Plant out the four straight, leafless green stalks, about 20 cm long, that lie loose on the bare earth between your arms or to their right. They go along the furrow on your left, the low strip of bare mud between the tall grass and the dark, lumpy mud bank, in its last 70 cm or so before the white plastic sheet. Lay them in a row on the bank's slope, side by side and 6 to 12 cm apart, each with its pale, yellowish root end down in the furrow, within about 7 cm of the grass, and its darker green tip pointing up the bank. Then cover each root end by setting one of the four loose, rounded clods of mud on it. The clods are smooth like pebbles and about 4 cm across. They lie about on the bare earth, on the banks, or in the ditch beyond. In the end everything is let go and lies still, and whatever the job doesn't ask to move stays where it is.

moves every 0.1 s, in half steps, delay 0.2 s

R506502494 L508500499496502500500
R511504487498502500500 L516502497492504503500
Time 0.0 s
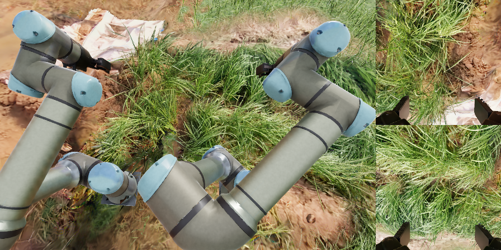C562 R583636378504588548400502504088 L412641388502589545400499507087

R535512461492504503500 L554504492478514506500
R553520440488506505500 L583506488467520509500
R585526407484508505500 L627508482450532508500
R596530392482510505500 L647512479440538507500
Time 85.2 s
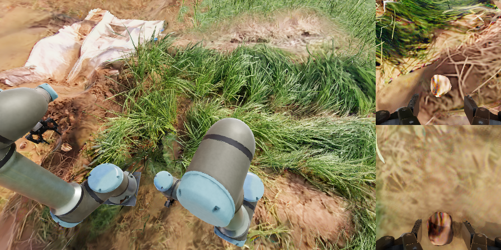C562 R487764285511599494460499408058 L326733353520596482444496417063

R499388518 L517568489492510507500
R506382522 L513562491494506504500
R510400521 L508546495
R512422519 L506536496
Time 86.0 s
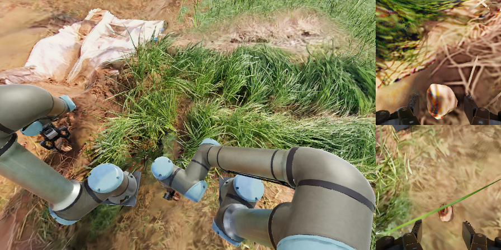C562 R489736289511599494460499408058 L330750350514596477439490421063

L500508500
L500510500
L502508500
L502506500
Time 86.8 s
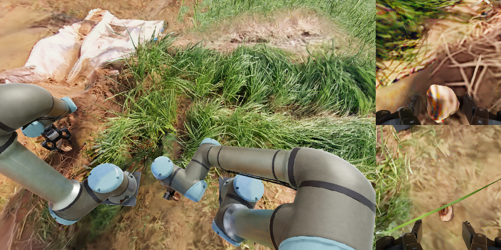C562 R489736289511599494460499408058 L330752350514596477439490421046

L498500498500500500463
L498500498500500500463
R500492504 L498498498500500500463
R500484506 L498496500
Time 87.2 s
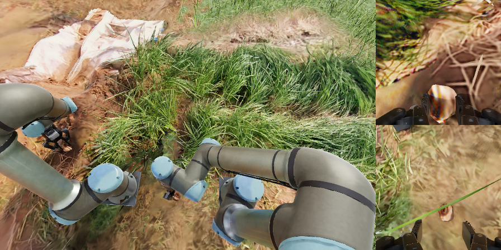C562 R489736290511599494460499408058 L330752350515596477439490421036

R501450518502502500500 L498482502
R502422526502504500500 L496466504
R503380542502512502500 L497434514
R504362548502518502500 L498416520
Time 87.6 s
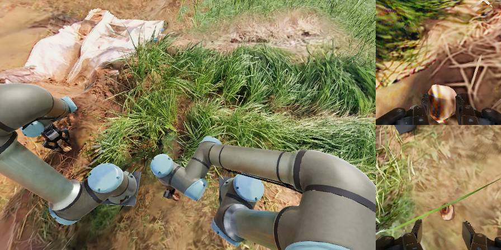C562 R489728292511599495459500409058 L330750350515596477439490421036

R504346556504526502500 L514402547
R506346554504530500500 L527406566500498498490
R521358561504532502500 L552424602500496496490
R533372564504532502500 L563444619500496494490
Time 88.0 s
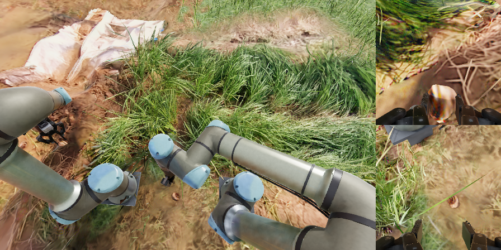C562 R490703301510599495447501415058 L332734356515596476439490421036

R566408577504532502500 L579470638500496494490
R589430583504532502500 L581484642497496492490
R616458593504532502500 L581504640497494492490
R624464595504532502500 L579514636497494492490
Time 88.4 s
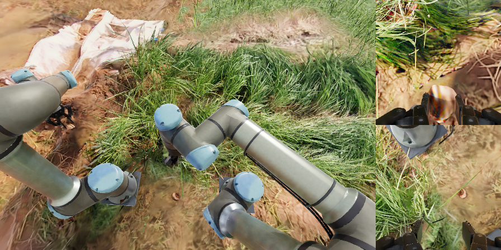C562 R500684314508600496431502428058 L345727379519595476441492419036

R632472600504532502500 L569550619498494494490
R632474598504532502500 L562576605498494494490
R630474600504532502530 L548608581498494494490
R630472598504532502530 L540618571498496494490
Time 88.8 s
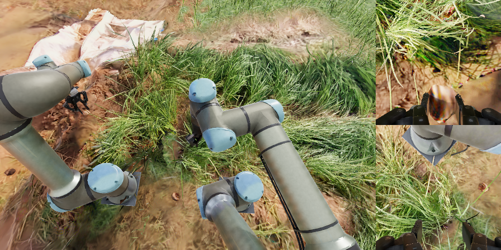C562 R523678332506600497418503443058 L357734401524594475444492418036

R630472598502532502529 L528604548498498494490
R630472600502532502518 L521580538
R630474600502532502507 L512538519
R630474598504530502500 L505520512
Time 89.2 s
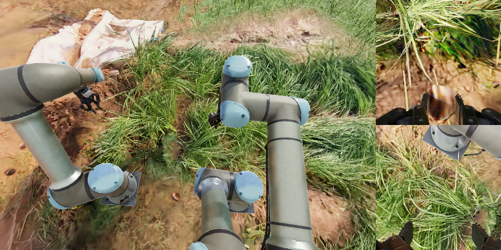C562 R547673350505600498408503461087 L363752411528593474445493417036

R633476584502530502500 L500502504
R634478572502532502500
R637486530502532502500
R640492497504532502500
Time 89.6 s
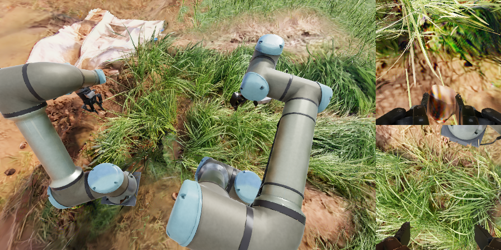C562 R571668365503600498402503480087 L364755412528593474445493417036

R645500455502532504500
R648504438502532504500
R647504428500530504500
R643506429502528502500
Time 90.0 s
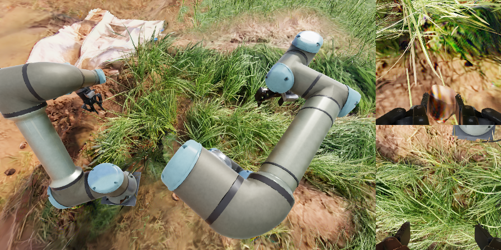C562 R597667361501600500400501500087 L364755412528593474445493417036

R626504438500520502500
R608504445502514500500
R566502467500506500500
R541502481
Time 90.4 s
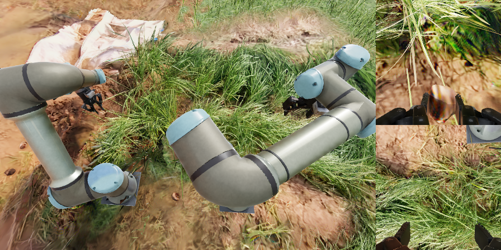C562 R620668349500600500401500513087 L364755412528593474445493417036

R512500495
R508500497
hold
hold
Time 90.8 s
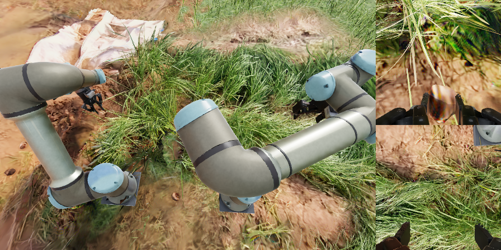C562 R625668347500600500401500515087 L364755412528593474445493417036

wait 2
L504504498
L508506495
L523520482500498500490
L536532471
L551546460
L557550459
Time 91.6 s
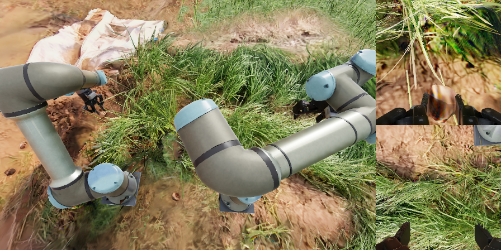C562 R625668347500600500401500515087 L367758410528593475446493416036

L551550462
L540546469
L523538480
L515530487
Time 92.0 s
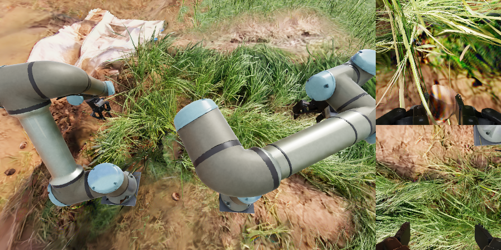C562 R625668347500600500401500515087 L376767404528593475446494416036

L506522494
L504516494
L502512496
L502510496
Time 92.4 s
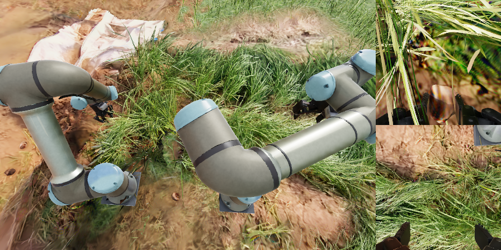C562 R625668347500600500401500515087 L377771402528593475446494416036

L502508498
L502508496
L502504498500498500522
L502504498500498500522
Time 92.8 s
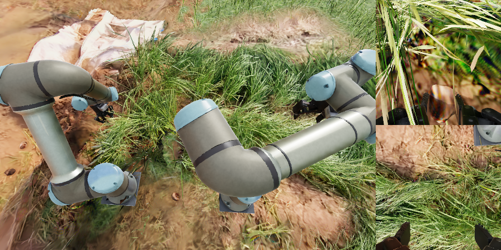C562 R625668347500600500401500515087 L378773402528593475446493416036

L502500498500498500522
L500500496500500500516
hold
hold
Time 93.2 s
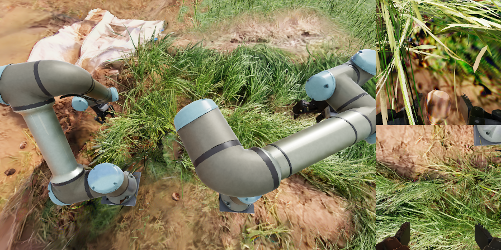C562 R625668347500600500401500515087 L378773402528593475447494415058

hold
L498498500
L498496500
L494480504
L489466509
L477436518
L469416520
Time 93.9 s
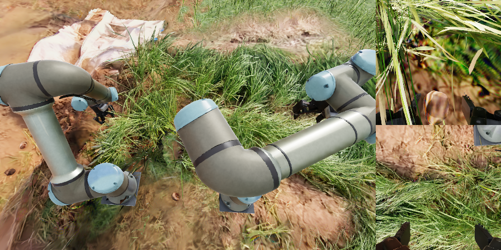C562 R625668347500600500401500515087 L377770402528593475447494416058

L451390518500502500500
L437380513502506500500
L416372504504510502500
L410370499504514502500
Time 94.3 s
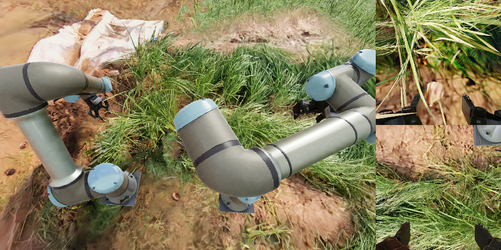C562 R625668347500600500401500515087 L371756405528593475446493416058

L393384492504518502500
L385400493506520502500
L365436490506520502506
L353460489506520502506
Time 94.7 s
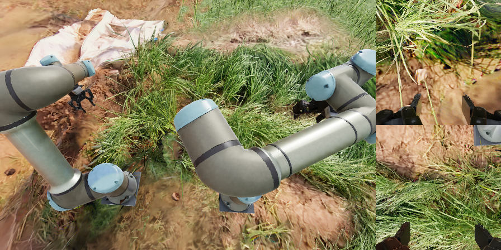C562 R625668347500600500401500515087 L351732404525594475437496422058

L339486488504520502505
L336498487504520502500
L334502487504520502500
L334504485504522502500
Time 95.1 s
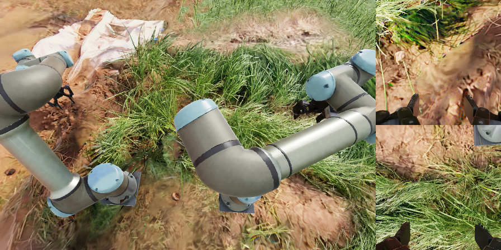C562 R625668347500600500401500515087 L324726402520595476428497430063

L334504485502522502500
L334504487502520502500
L336504487502518502500
L340504486502518502500
